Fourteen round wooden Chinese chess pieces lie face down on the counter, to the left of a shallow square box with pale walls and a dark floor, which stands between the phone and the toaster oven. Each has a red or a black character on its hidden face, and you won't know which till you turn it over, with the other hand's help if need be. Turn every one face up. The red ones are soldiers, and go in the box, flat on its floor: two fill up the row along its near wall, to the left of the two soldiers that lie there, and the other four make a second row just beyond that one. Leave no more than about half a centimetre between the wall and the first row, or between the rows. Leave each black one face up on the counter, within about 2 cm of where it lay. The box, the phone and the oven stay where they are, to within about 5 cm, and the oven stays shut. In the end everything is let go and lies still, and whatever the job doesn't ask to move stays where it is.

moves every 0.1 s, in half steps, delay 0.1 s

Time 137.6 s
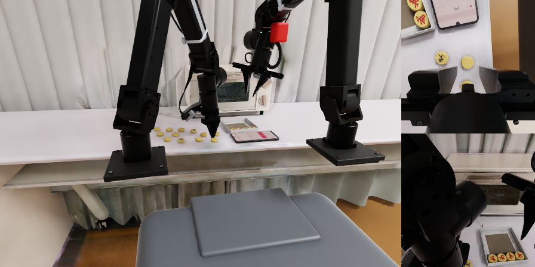C523 R544551444473595485410481538022 L512582436513599497499497400039

L506502500
L504502500
L504502500
L504502500
L504502500
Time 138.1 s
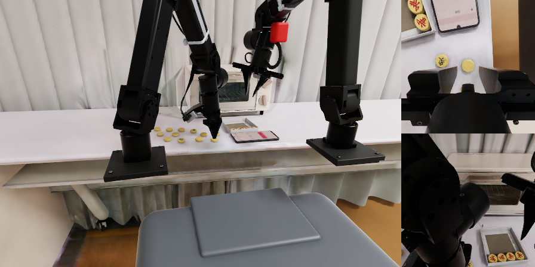C523 R544551444473595485410481538022 L513583436514599497499497400039

hold
hold
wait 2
L500508500
L500518500
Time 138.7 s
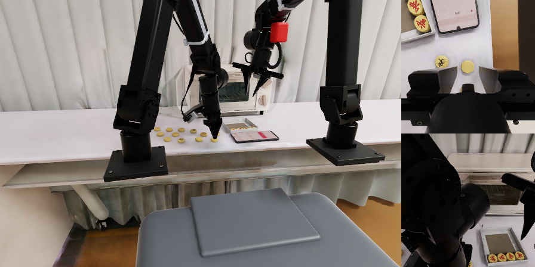C523 R544551444473595485410481538022 L514583436514599497499497400039

L500522500
L500522500
L499514502501500498482
L499506502501500498482
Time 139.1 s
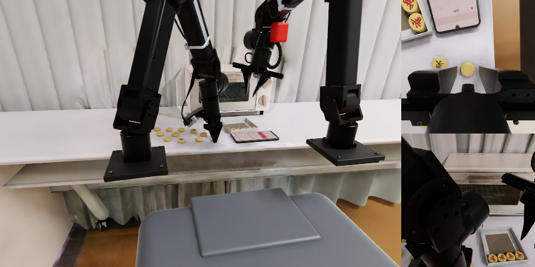C523 R544551444473595485410481538022 L514587436515599497499497400035

L499502497500500500489
L497502497
L496502499
hold
L496494499499502502506
L496488499
L498466499494504500490
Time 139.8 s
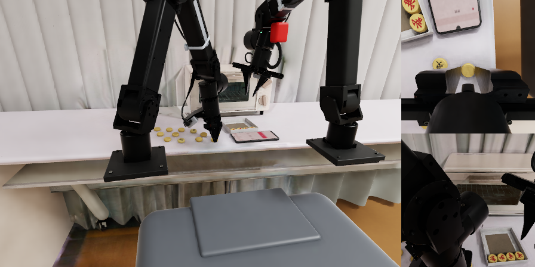C523 R544551444473595485410481538022 L514587436515599497499497400025

L501444503492506497490
L505436504470522483490
L506442500449536471490
R496500500 L507448498433540443490
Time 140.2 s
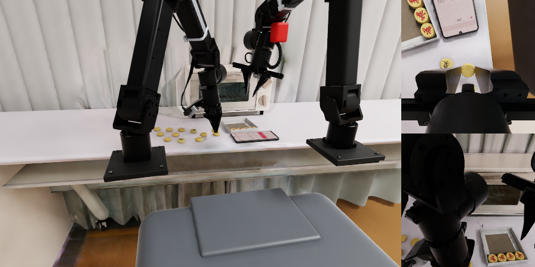C523 R544551444473595485410481538022 L515578438520597485491487401025

R492500499 L509446488425540421490
R462500494 L512440490437520400490
R435500491 L515432488448502391490
R409500488 L520432499469478399490
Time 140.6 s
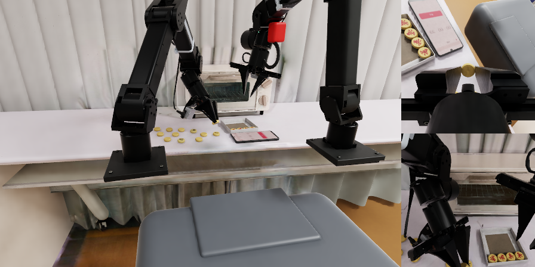C523 R539550443474595484409481537022 L517571439555563445461462416025

R400500489 L521436506483462408490
R420500492 L517450511493464438490
R448502498 L511466510497472461490
R478502502 L508478507501486481490
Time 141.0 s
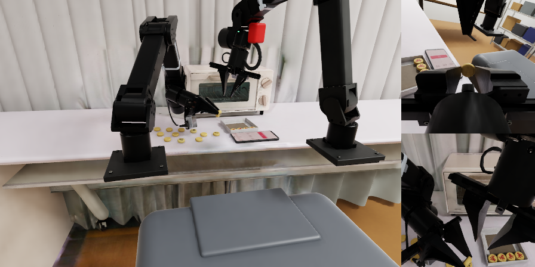C523 R523550440473595484409480536022 L519563439586522454460473413024

R492504505 L504486506499492491490
R498504506 L502490505497496497490
R498502506 L502490505
R498502506 L502490505
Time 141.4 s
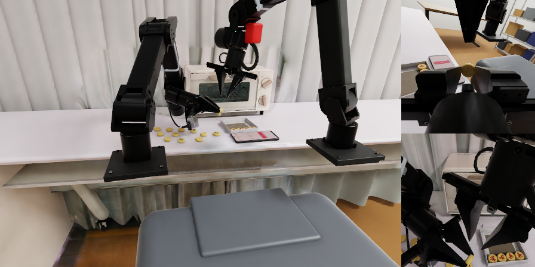C523 R521550440473595484409481538022 L520562440588518457461476411024

R498502506 L501492503497496497490
R499502504 L501494503
L501496503
hold
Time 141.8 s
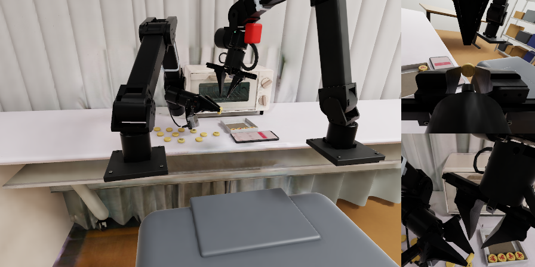C523 R521550441474595484409481538022 L520561440589517458462475411024

hold
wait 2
R498510499500500504500
R495518496502502507500
R488540491505504515500
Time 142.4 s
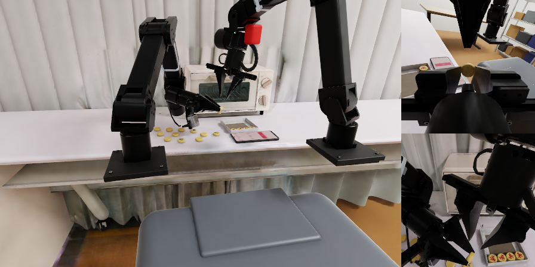C523 R521552441473595485410481538022 L520560440589516458462475411025

R482554491509504522500
R481544495507504522500 L500500500500500500507
R481524499506502517500
R486504503505502510500
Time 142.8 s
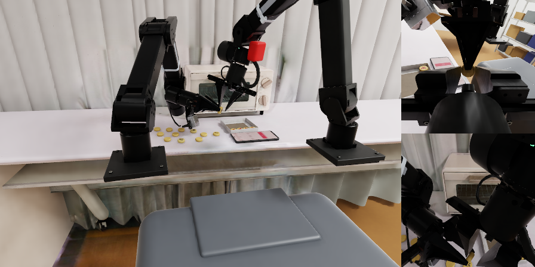C523 R520561438464593488413472540022 L520560440589516458462475411025

R494498500
R498496499501500503485
R499498497499500502485
R499498497499500502493
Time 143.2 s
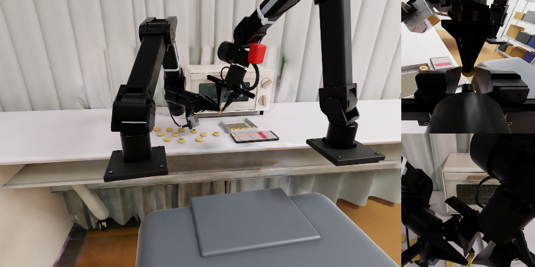C523 R518562439462592490414469540011 L520560440589516458462475411025

R499498497
hold
hold
R501498498501496503500 L500500500500500500519
R501498498501492503500 L500500500500500500519
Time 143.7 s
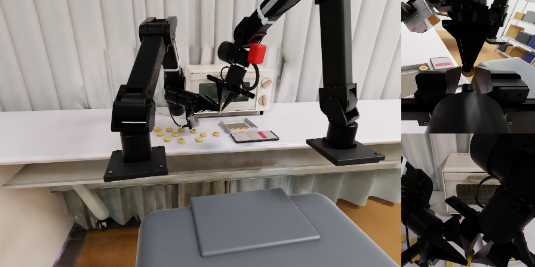C523 R518562439461592490414468540008 L520560440589516458462475411028

R500500500518456504500 L500500500500500500512
R502502501534422506500
R503502503545394510500
R503502503552378510500
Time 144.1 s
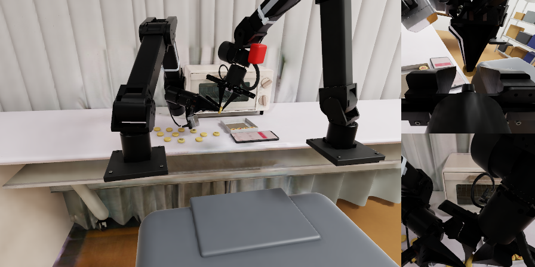C523 R518562439461591489408462507008 L520560440589516458462475411042

R503502503555372512500
R502502505555370512500
R502502505555370512500
R500502504555368512500 L500502500
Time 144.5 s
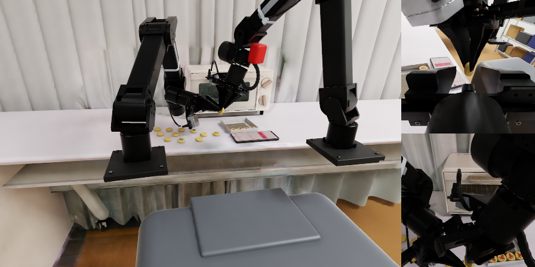C523 R518561439462592488437465430008 L520560440589516458462475411042

R500502506555368512500 L501502498
R498500506555368512500 L501504498
R499500504555368512500
R497502501555368514500
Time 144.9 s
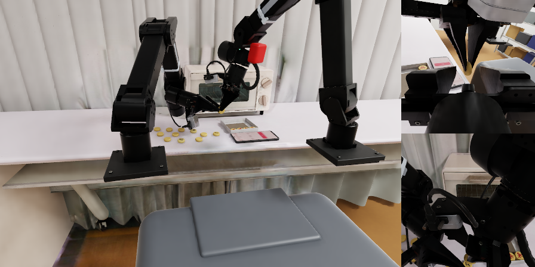C523 R517561439465593489512493401008 L520561440589516458462475411042

R497500501553370513500
R497500501553372513500
R497500501539404510500
R496500500527434508500
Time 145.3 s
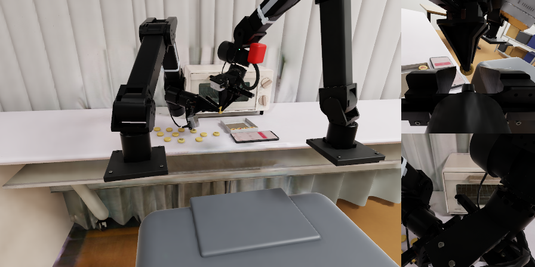C523 R517561438465593490577523441008 L520561440589516458462475411042

R498500499514466503500
R499500497504486501500
L500500500500500500478
L500500500500500500478
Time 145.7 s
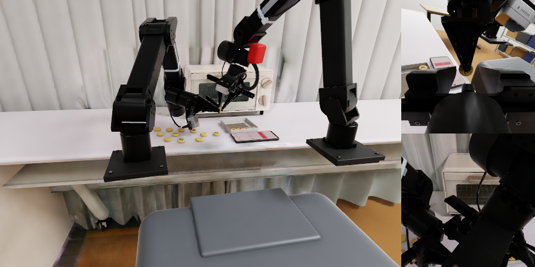C523 R517561439465593492587530461008 L520561440589516458462475411038

L500500500500500500487
hold
hold
hold
R502500501500500500515 L499500497499500502506
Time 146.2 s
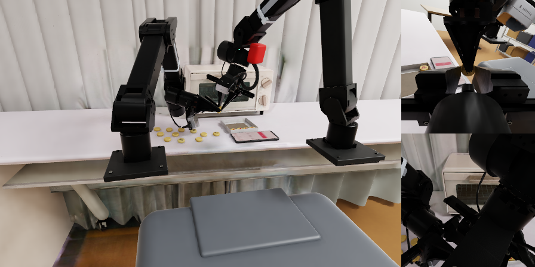C523 R516561438464593491587530461008 L520561440589516458463476410025

R502500501500500500515
R503484503498498495509 L500500500501502503490
R508468503495498490500 L500500500
R523452506494496483500 L500508487501514515490
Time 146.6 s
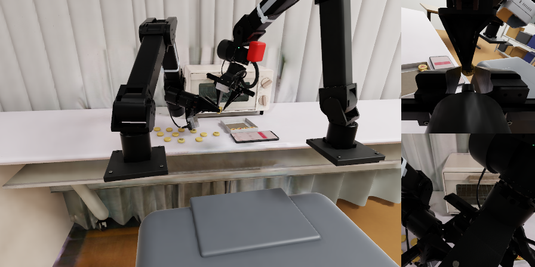C523 R517559439466594491588528461022 L520561440589517458462475411025

R538446506491494479500 L501518473502526529490
R567462508491496484500 L497534461510536559490
R590484505493498489500 L489548453516540583490
R600498507496498494500 L483560472532522599490
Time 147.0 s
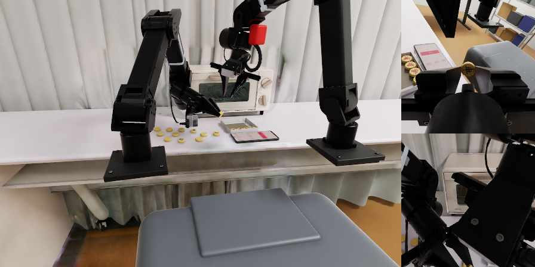C523 R525550442475596487591518462022 L520565434573539444454468417025

R596498510 L477566487546504606490
R564500505 L479566518562476598490
R535500498 L482564536575458585490
R510500495 L489560547569454555490
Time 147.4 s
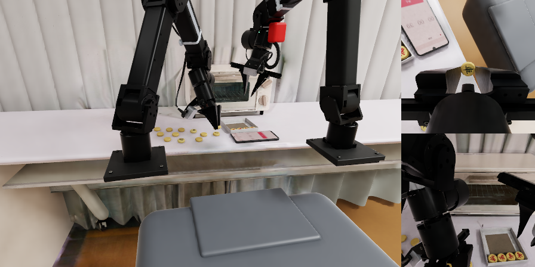C523 R541550445477596486591516461022 L516575429531587461473469409025

R504498495 L495554549560456535490
R500498494 L498546540538470514507
R498498493 L502538530523484506500
R500498496 L505522521513494500500
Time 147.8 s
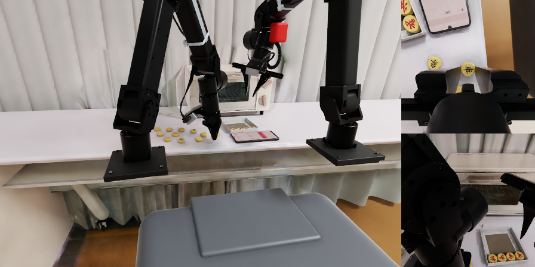C523 R542550445477596486591516462022 L514585434515599493497493400025

R500498496 L501512515508498501500
R500498496 L504504512
R499500497 L503502510
R499500497 L503502510
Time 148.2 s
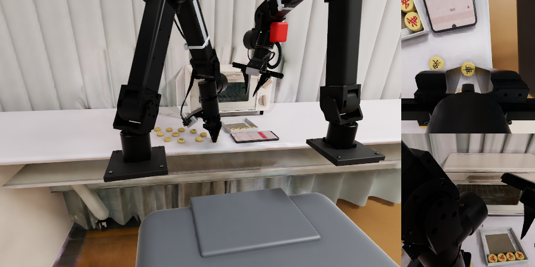C523 R542550444477596486591516462022 L514587435515599495499496400025

L501502509
L501500509
L502500507
L500500504
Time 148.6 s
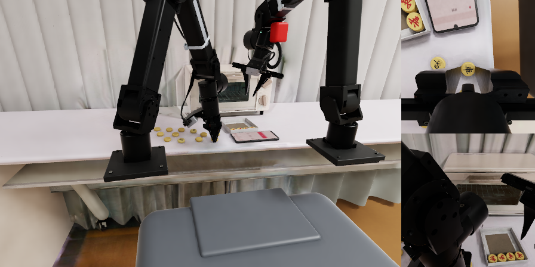C523 R542550444477596485591516462022 L514587435515599497499497400025

hold
hold
hold
hold
L500500500500500500515
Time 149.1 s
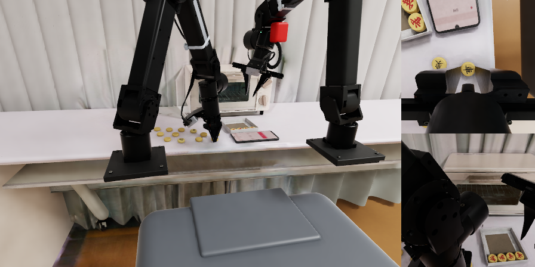C523 R542550444477596485591516462022 L514587436515599498499498400025

L500500500498500499515
L500500500500500500510
hold
hold
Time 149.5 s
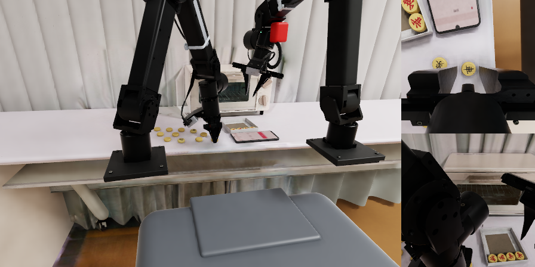C523 R542550444477596485591516462022 L514587436515599498499498400039

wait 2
L500494500
L500486500
L496472505
L492460510499500504500
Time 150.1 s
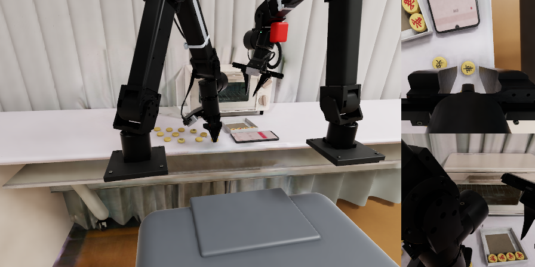C523 R542550444477596485591516462022 L514585436515599498499498400039

L470470534500500513500
L450488554499500521500
L447510551498500523500
L457522535497502520500
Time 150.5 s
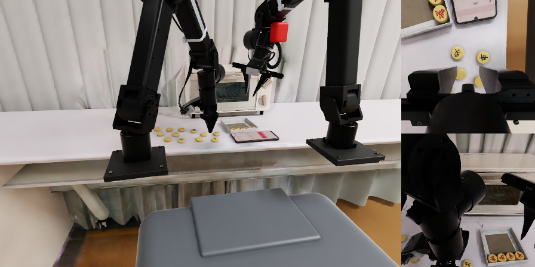C523 R542550444477596485591516462022 L509581445508600499501499400039

L478516513498504512500
L490508503
hold
hold
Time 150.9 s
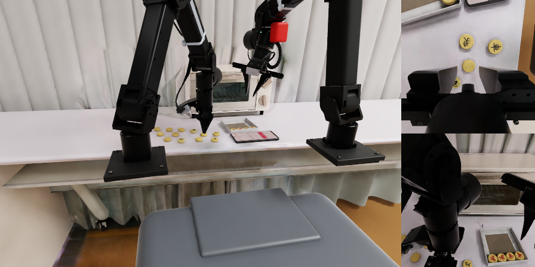C523 R542550444477596485591516462022 L505583448501600498500498400039

hold
hold
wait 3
L500508500
L500516500
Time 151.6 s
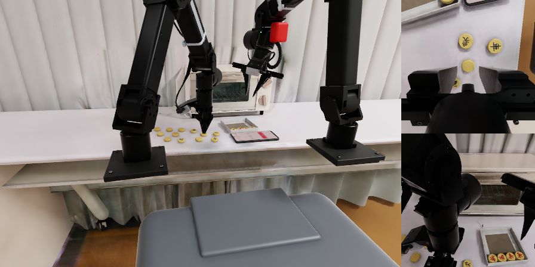C523 R542550444477596485591516462022 L504583448501600498500498400039

L501522503
L501522503
L500514504501498498482
L500506504501498498482
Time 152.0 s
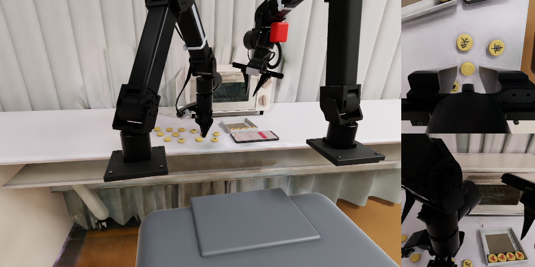C523 R542550444477596485591516462022 L505587447500600497499497400036

L502502501501500498489
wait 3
L500494500500498500506
L500488500
L501466496495502496490
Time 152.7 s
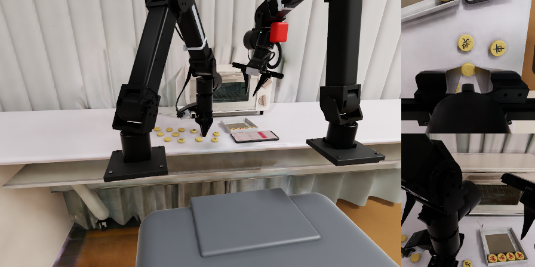C523 R542550444477596485591516462022 L505587448500600498499498400025

L503444492489506494490
L512438479470518478490
L516444461451530465490
L525450443435536440490
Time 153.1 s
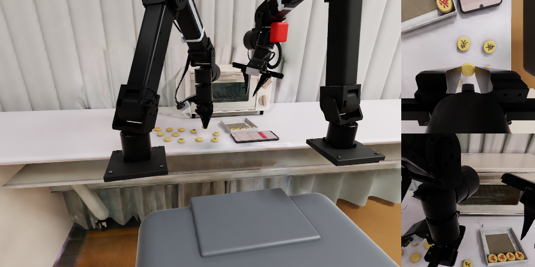C523 R542550444477596485591516462022 L507578447509599487492487401024

R498500499 L536452432427536422490
R480500497 L544446444433520403490
R462500494 L545440459445506394490
R429500489 L545438487464484395490
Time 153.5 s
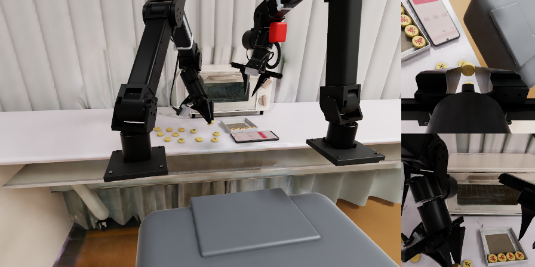C523 R540550443477596485592516463022 L513572438547570446462461416024

R405500486 L540438506475466399490
R409500488 L531446520488462423490
R424502491 L521456523492464446490
R460502498 L515470518498478470490
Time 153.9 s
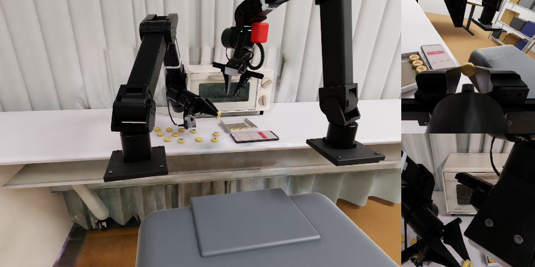C523 R523550440476596485592517464022 L519564438584525452458472413024

R482502502 L507482509497488486490
R498502506 L505488504498494495490
R500504504 L503490503495496496490
R500504504 L502490505
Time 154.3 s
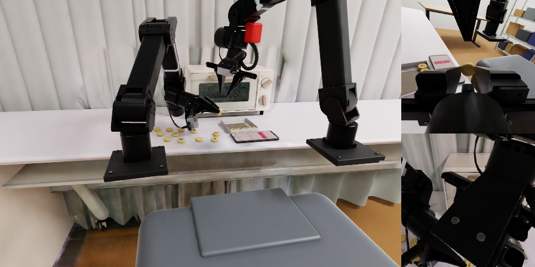C523 R520549440476596485591517463022 L520562440589518457462476411024

R500504504 L503490503
L502494501
L500496500
hold
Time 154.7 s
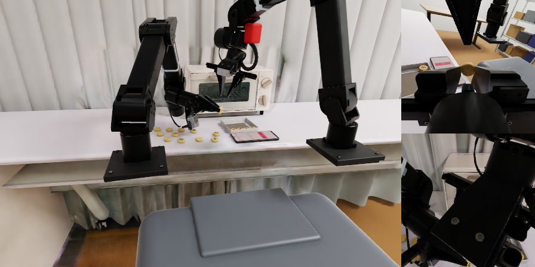C523 R520550440477596485591516463022 L520561440589516458462475411024

hold
hold
hold
R502498501501504503500 L499498502497498503490
R502498501500510506500 L499498502494498504490
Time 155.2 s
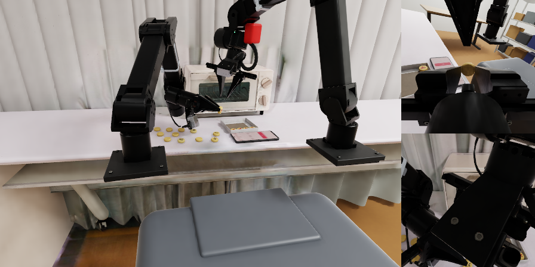C523 R520550440477596485591516462022 L520561440589516458463475411024

R506494502497534520500 L495492507481492510490
R507488505496554533500 L492486510466486517490
R503484510490574550517 L487480517449478524490
R497482514485584563517 L487478519436474528490
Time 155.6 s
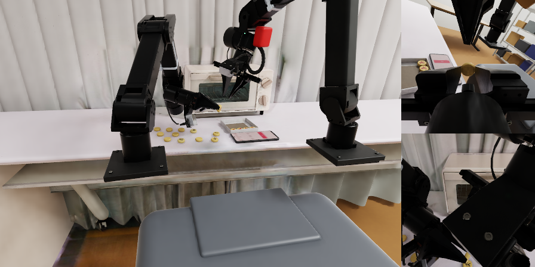C523 R522550441462592492577526441026 L519559441591516461470459414024

R490482516476582572510 L484476520430472528490
R482480519472574575500 L484476520428472527490
R476480519467562577500 L484476520425470525490
R475480521465552577500 L485476518425470524490
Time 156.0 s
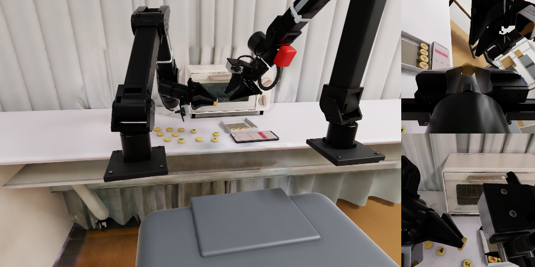C523 R522550442428570507524534409039 L515556444594517470493424436024

R471480521463538576500 L485476518424470521490
R467482520462528573500 L485478518424470521490
R467482515468514563500 L487480517432474516490
R469478514476506553500 L488482515442478513490
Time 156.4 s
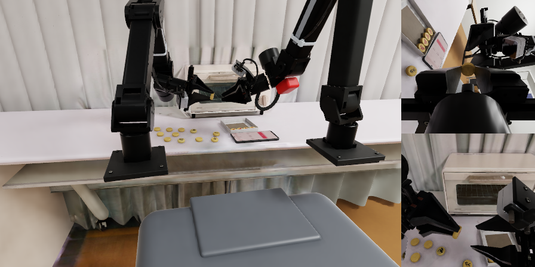C523 R518551445408537514489510401039 L512552446596518479513404476024

R470476512488502534500 L492490510461486507490
R468476507495502519500 L495494507477490504490
R464478506501500509500 L499496504490496503490
R468486507 L501496503
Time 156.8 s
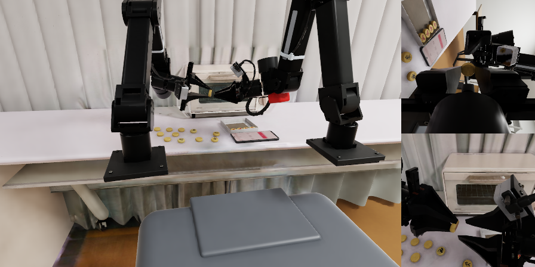C523 R512549447403520513487498401039 L511550446597518483518402499024

R478490507 L501498503498498499507
R488494504
R497496503
hold
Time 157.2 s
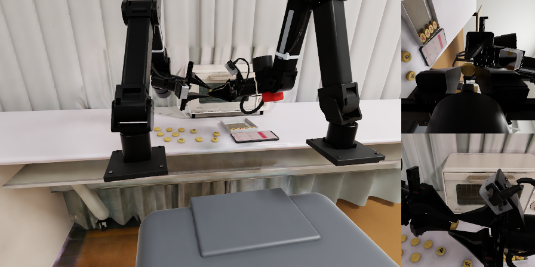C523 R508547448403519513487498401039 L511550447597518484518402501025

R499498502502502501481
R499496502502502501481
R499496502502502501490
R501496503
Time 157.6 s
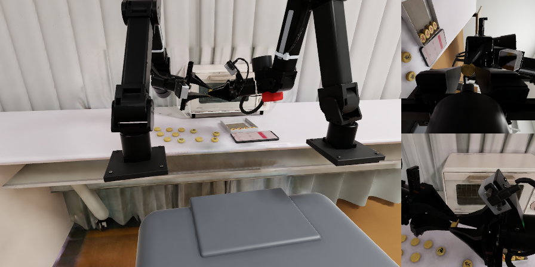C523 R508547448403519513487498401024 L511550447597518484518402501025

R501496503
hold
R501498503502502501506 L499500497499500502515
L499500497499500502515
L500500500500502500510
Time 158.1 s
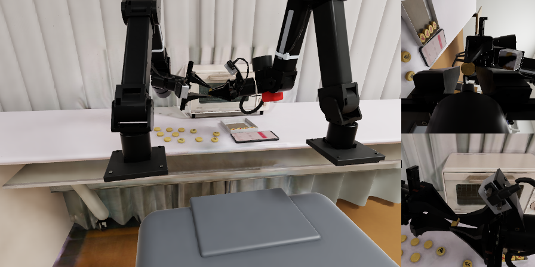C523 R508547449403519514485498401024 L511549447597518484518402501033

hold
L499504497
L499504497
hold
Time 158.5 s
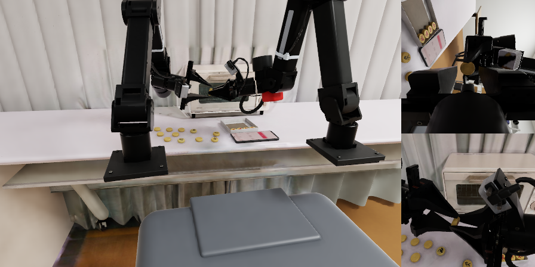C523 R508547449403519515485499401024 L511549447597517484518402501039

R503500497 L494500500
R508502496 L489498500
R520506499508500496490 L478500501505506504500
R527510501513502494490 L472504500510512508500
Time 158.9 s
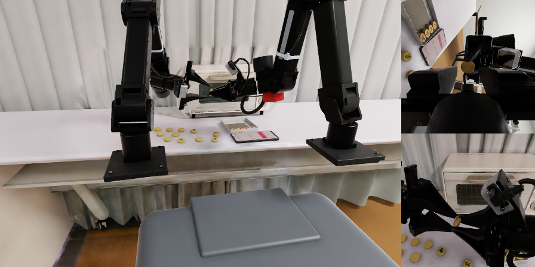C523 R509547448403519514485499401024 L509549447597518483518402500039

R534522511534504478490 L476522489525532520500
R538532518551508466490 L482538480538548531500
R543544527568506448490 L489552472551564540500
R548552531575502436490 L490562471558572545500
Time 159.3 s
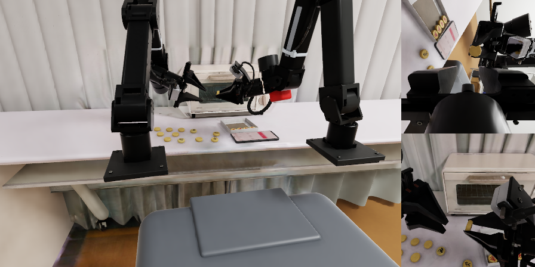C523 R515551450407529523484524404024 L505554446588536468530407478039

R552556532576492426490 L487566472566574548500
R554556533575484419490 L485564477568572546500
R555554531571474411490 L483566483570570547500
R553554530564466406490 L483568487572568548500
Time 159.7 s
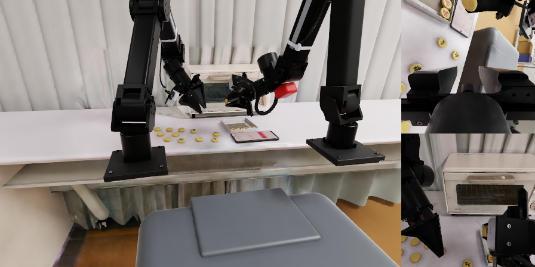C523 R524560456424553538511567427024 L503565440552573455532435431039

R552554528555454403490 L484566492573562546500
R552554526549446401490 L485562499573558544500
R554556522539436399490 L488560508565546537500
R554558520532430397490 L493556514557536530500
